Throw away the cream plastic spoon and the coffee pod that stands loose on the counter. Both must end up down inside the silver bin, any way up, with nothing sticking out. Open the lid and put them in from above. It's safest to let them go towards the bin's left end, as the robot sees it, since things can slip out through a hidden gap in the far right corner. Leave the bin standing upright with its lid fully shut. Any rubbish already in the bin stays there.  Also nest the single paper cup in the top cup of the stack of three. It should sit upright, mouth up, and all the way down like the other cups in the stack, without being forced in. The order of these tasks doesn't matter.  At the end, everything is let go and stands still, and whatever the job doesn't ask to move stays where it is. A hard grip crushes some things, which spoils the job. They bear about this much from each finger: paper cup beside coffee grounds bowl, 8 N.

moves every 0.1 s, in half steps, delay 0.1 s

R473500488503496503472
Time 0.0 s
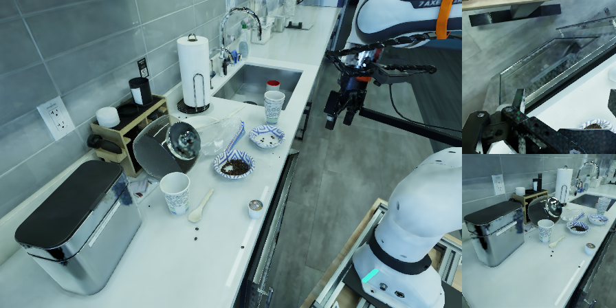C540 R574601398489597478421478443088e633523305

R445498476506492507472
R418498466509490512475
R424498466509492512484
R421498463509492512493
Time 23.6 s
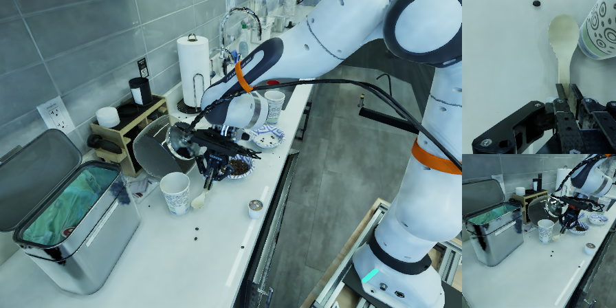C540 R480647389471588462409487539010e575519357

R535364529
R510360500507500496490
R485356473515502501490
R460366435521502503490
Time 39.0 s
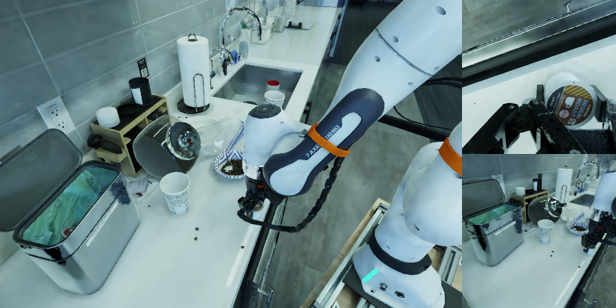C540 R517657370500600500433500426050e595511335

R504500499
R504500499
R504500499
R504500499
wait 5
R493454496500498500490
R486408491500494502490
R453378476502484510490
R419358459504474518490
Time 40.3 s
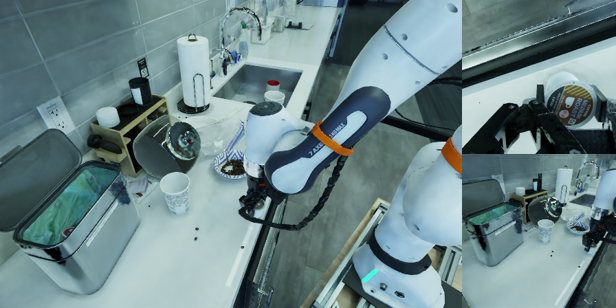C540 R516651370500600501434501425050e599511332

R394360441505464523490
R383372431505458523490
R380382427505456523490
R379388430505456521490
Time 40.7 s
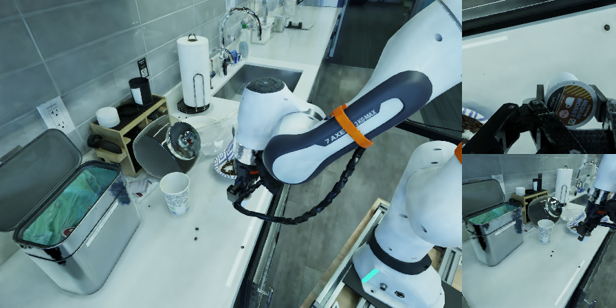C540 R501633362487599506448498415050e608512326

R375392431507456521490
R371394432509456521490
R378408436508460519490
R388424444510464516490
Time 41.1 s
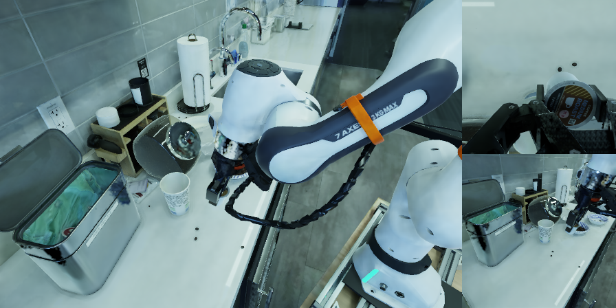C540 R486619353475596508466498406050e609512325

R394436451509468514490
R414458467507476511490
R412462467507476511490
R407460464509474510490
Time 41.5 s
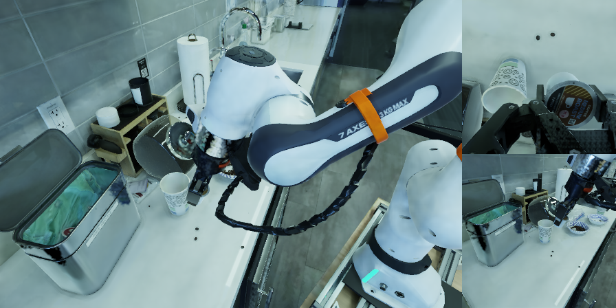C540 R476611347467594509476501403050e607512325

R398456458511472512490
R411462463509476510490
R406462460509476510490
R402464459511474510490
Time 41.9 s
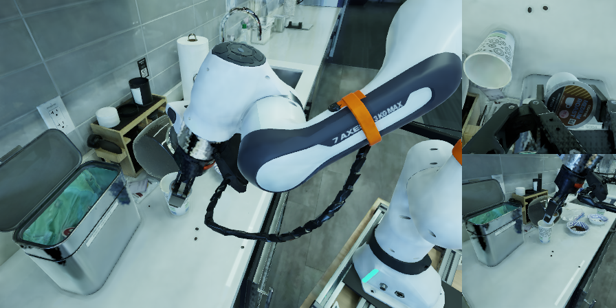C540 R466606342462592511486506401050e603511327

R393460455511472512490
R409468462509478510490
R405468463509478510490
R401466462511478510490
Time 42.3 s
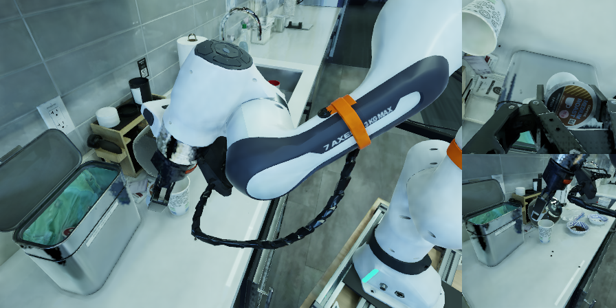C540 R456602337456589512497511401050e597511328

R391462458513478511490
R405468465509484510490
R400470468507484511490
R395472473509484510490
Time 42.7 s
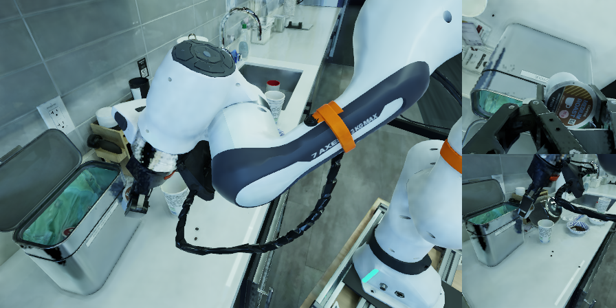C540 R446598331451586513506518402050e590512330

R387468473509484512490
R376474480506486509490
R370480489504490507490
R381488499501494506490
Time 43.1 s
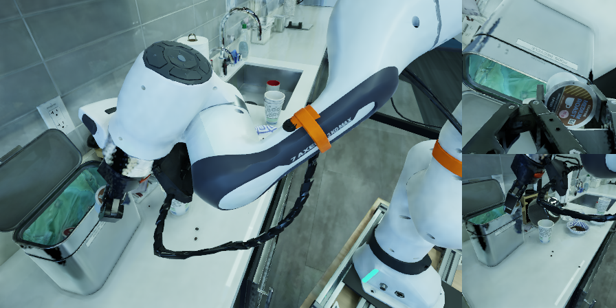C540 R434595328445583514512524404050e582514334

R381496509
R380500514
R395500514
R401516515497502495490
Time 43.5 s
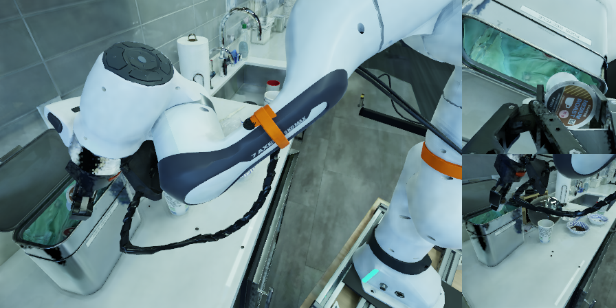C540 R421595330444581513514525404050e571518339

R411530513498502490490
R427528511498500490490
R442536507497500488490
R458540506499498488490
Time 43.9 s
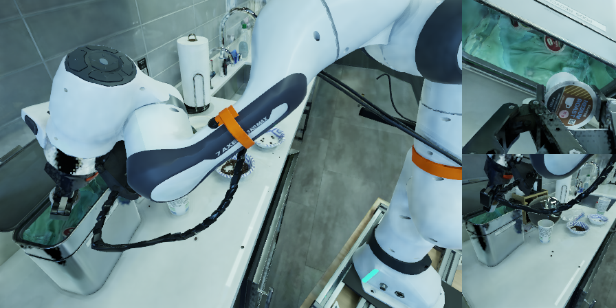C540 R413599331447584512513522403050e562522342

R468540503499498486490
R474528502502498489490
R476522502500498490490
R478520501500498492490
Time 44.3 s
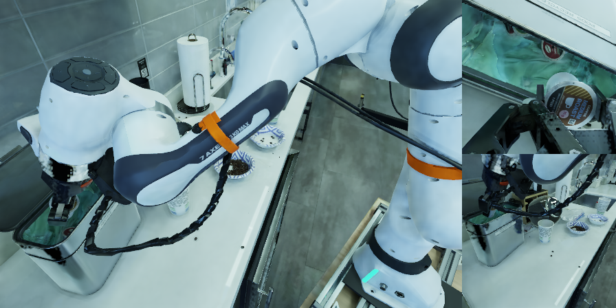C540 R411605331451586511514520403050e557525344

R480520503500498492490
R482520502500498492490
R482520502500498492490
R482520502500498492490
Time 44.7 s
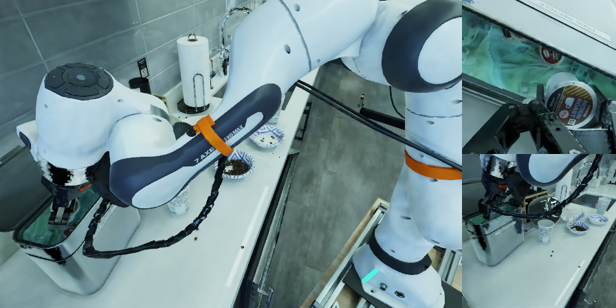C540 R411607331453588511514520403050e556526344

R482518502500498492490
R482512502500498492514
R482508502501498494513
R482502502501496496513
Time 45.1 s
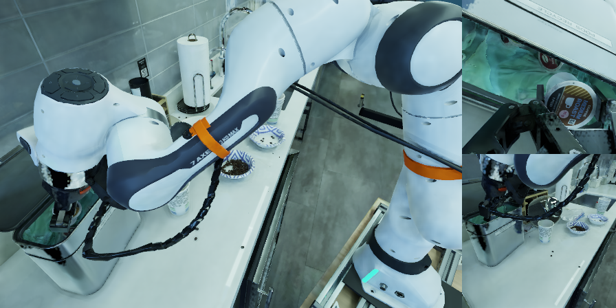C540 R411609331455589511515519403050e554527344

R484502502501496496512
R484502502
R486502501
R485502499
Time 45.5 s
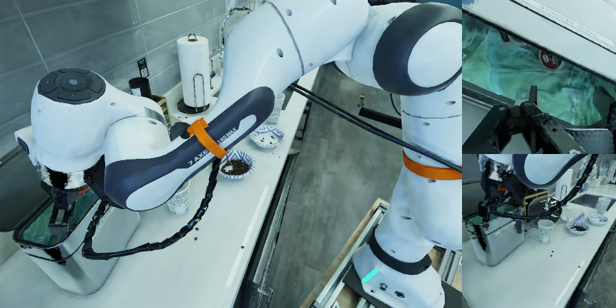C540 R410609331456589511516520403063e553528344

R490502500
R494502499
hold
hold
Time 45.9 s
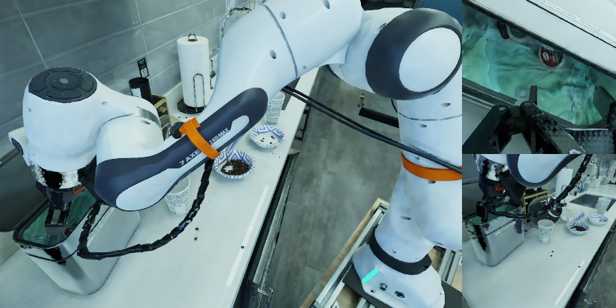C540 R408610331456589510517519403063e552529344

hold
R504498501
R504498501
R504498501
R504498501
R504498501
R504498501
R504498501
R504498501
R504498501
R504498501
R504498501
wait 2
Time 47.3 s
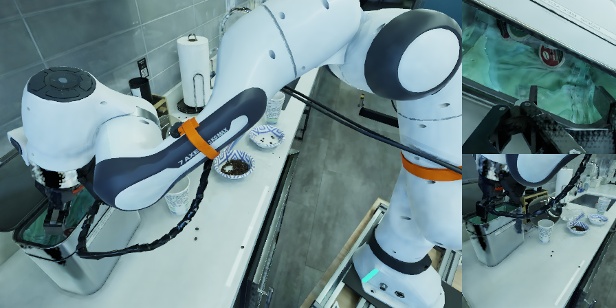C540 R408610331456589510517519403063e552529344

R504502501
R504502501
R504502501
hold
hold
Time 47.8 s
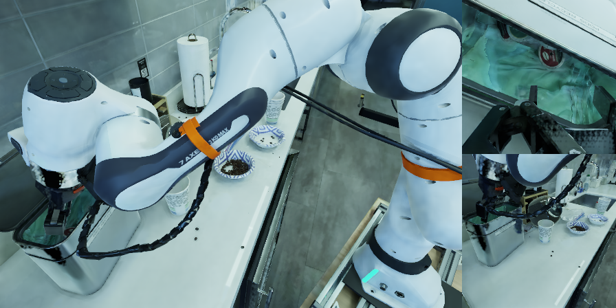C540 R409610331456589510517519403063e552529344

hold
hold
hold
hold
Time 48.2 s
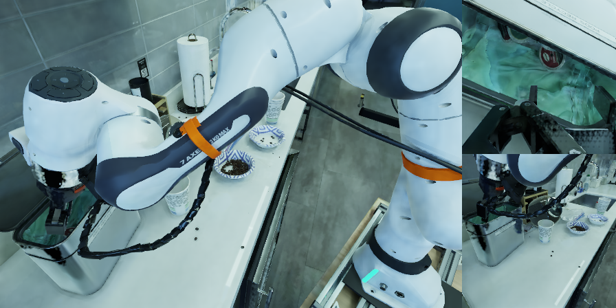C540 R409610332456589511517520403063e553529344

hold
R499484502507488504500
R499466506514476507500
R498452509521464510492
R496442511526458513492
R493444514529456512494
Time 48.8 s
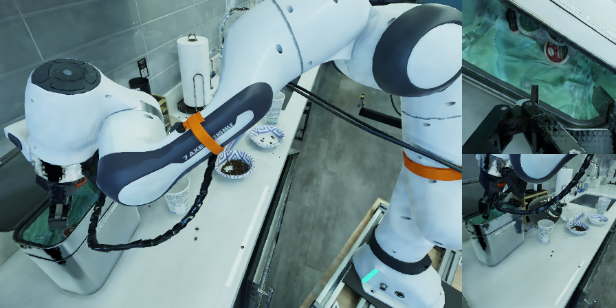C540 R409605333454588511526525407057e554527344

R489446515532456513500
R481452517532456513500
R475454518532454513500
R470456521534456513500
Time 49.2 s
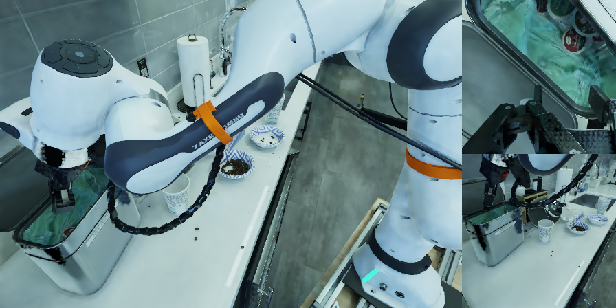C540 R408596335447583513545541420054e558525344

R466458522534456513500
R462456523536456512500
R460454522536456512500
R456452523536458512500
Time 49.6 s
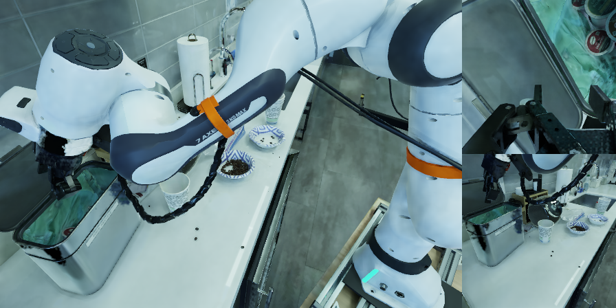C540 R405591340440579515557555439054e559524345

R454448521536458512500
R452448522538460512500
R449448520538460512500
R447450521538460514500
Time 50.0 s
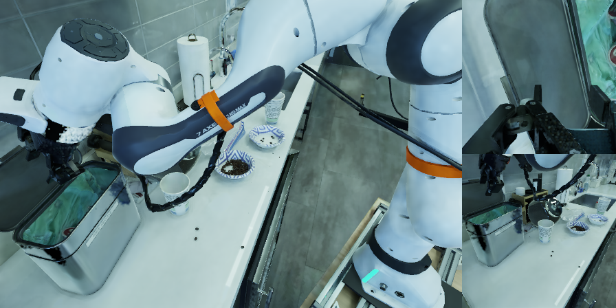C540 R402585343435574517564565459054e559524346

R445450519538460514500
R452466513527472510500
R458480506516482507500
R463492498506488507500
